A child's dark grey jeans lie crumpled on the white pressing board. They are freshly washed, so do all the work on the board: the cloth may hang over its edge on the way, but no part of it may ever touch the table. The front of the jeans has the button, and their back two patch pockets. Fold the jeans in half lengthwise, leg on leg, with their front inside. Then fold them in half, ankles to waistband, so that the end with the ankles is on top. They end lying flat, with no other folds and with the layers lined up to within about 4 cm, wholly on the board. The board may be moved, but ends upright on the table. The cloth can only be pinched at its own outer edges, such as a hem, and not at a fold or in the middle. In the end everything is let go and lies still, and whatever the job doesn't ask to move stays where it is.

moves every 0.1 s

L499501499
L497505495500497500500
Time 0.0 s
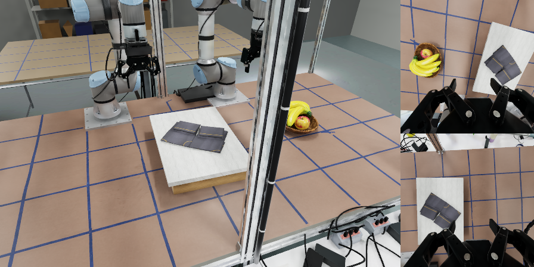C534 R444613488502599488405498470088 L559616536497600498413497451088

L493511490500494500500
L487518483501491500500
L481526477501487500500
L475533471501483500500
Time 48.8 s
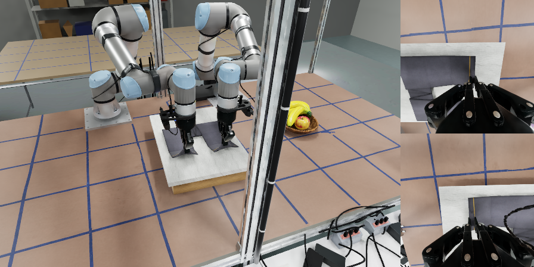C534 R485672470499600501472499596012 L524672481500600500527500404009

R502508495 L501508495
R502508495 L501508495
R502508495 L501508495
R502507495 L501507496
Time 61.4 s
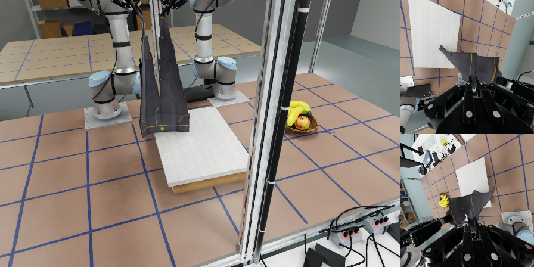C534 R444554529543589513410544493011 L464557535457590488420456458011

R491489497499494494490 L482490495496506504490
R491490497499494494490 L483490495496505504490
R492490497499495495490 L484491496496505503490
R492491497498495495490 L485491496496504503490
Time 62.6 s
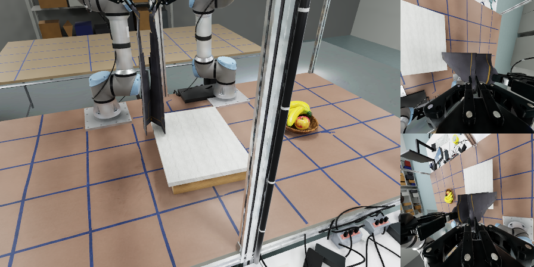C534 R439548527551585515417553483011 L454552532449585486420447471011

R497495499499498497490 L493495498498502502490
R497496499499498498490 L493496498498502501490
R497496499 L494496498
R498497499499498498490 L495496499498502501490
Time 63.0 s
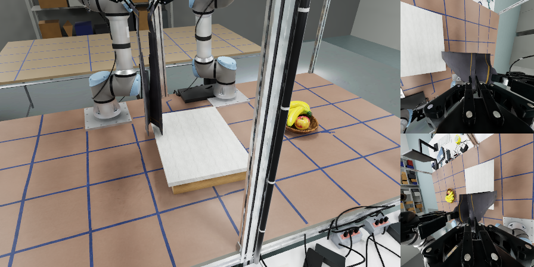C534 R438547527552584515418554481011 L452551531448584485420446473011

R498497499 L495496499
R498497499 L496497499
R498497499 L496497499
R498497499 L497497499499501501490
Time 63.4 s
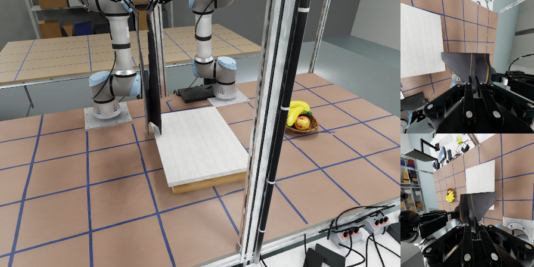C534 R437546527553583516419555480011 L451550531447583485421445474011

R498498499499499499490 L496497499
R498498499 L496497499
R499498499499499498490 L496497499498501501490
R499497499 L496497499
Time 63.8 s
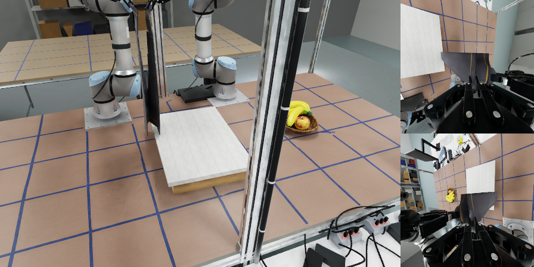C534 R437546527553583516420556479011 L451550531446583485421444475011

R499497499 L496497499
R498497499500499498490 L496497499499501501490
R498498499 L497497500
R499498499 L498498500
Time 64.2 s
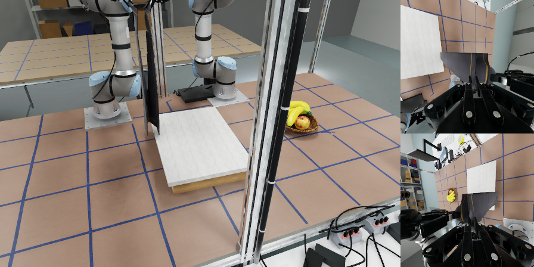C534 R436545527554582516421557478011 L450549530446582484421443476011

L499498500
hold
hold
hold
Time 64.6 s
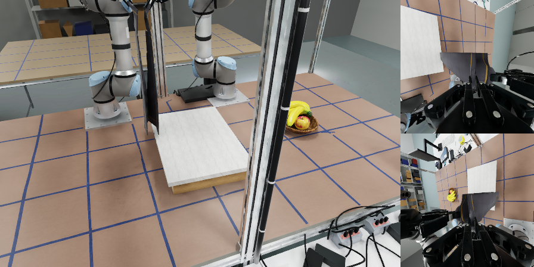C534 R436545526555582516421557478011 L449549530445582484421443477011

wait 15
R501502501 L503502501
R502505502 L505503502
R505505502 L508504502
R508505503 L510502503
R510503503 L511502504
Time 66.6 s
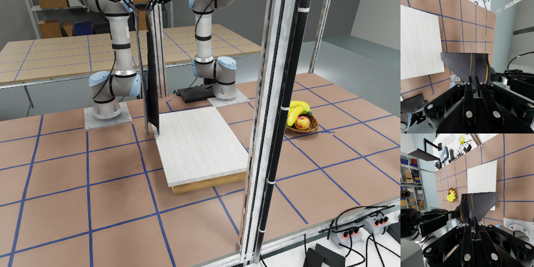C534 R437546527555582516421557478011 L451550531446582485421443477011

R511502503 L512501504
R515503504 L515502505
R517504505 L517503506
R520505506 L520504507
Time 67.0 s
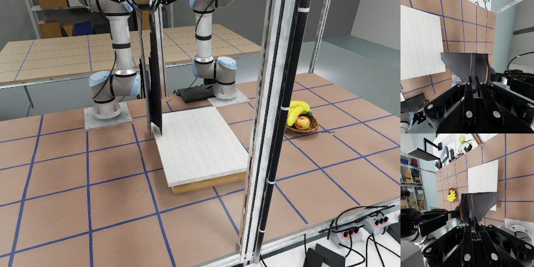C534 R440547528555582516421557478011 L455551532446582484421443477011

R522505506 L521504508
R522505506 L521504508
R522505506 L522504508
R523505506 L522504508
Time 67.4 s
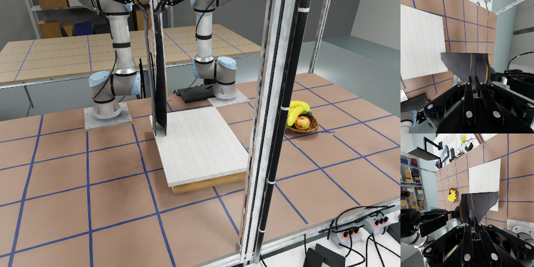C534 R445548529555582516421557478011 L459552533446582484421443477011

R523505507 L523505507
R524505507 L523505507
R523505507 L522505507
R522508506 L521506507
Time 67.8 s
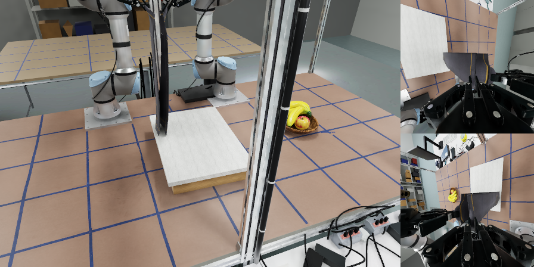C534 R451550531555582516421557478011 L465553535445582484421443477011

R521510506 L520508507
R520512506 L519509507
R520513506 L519511507
R516511504 L515509506
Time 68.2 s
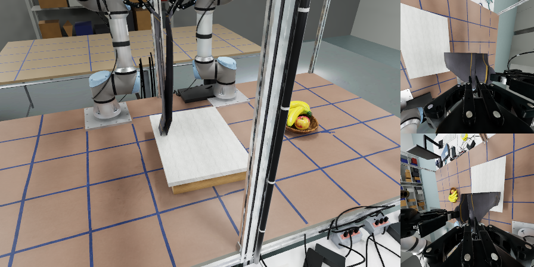C534 R456552532555582516421557478011 L470556536445582484421443477011

R512513503 L512511505
R509516503 L509512504
R508519502 L507514503
R507522502 L506516502
